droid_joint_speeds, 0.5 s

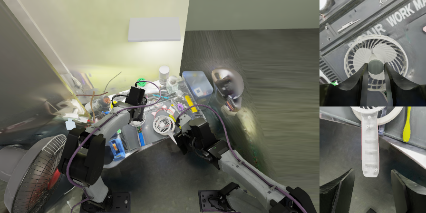R joints 30 68 33 -14 -9 -5, 242 -87 67, 49 46 -74, 63 -77 -6, 53. L joints -21 104 66 -24 -10 -6, 384 134 43, 50 -1 -86, -18 -98 -9, 23. Camera -11 14 860, 48 0 -88, -2 -100 -1

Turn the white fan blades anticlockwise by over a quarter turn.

[0.00, 0.00, 0.00, 0.00, 0.00, 0.00, 0.38, -0.05, 0.03, 0.05, -0.13, -0.26, -0.74, 0.81]
